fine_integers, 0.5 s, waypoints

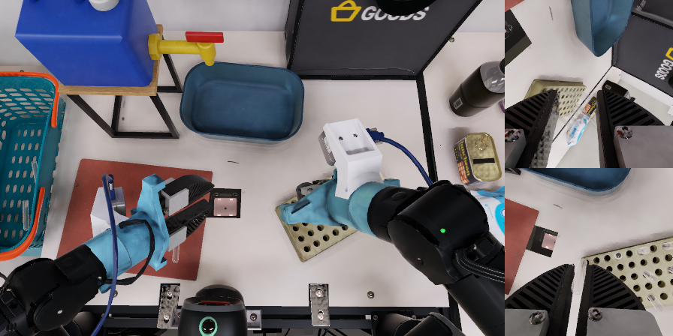R 230 -117 326, 34 29 -89, 27 -94 -20, 9. L 222 53 303, 57 -63 -53, 60 -13 79, 32. Camera 112 -23 849, 28 0 -96, 0 -100 0
22973,-11701,32637,-28099,-3333,-5551,941,22168,5316,30333,18259,11210,2193,3159

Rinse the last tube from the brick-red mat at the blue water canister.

22031,-16169,24887,-30805,1699,-3469,0,18433,10590,23084,28286,4174,2263,3238
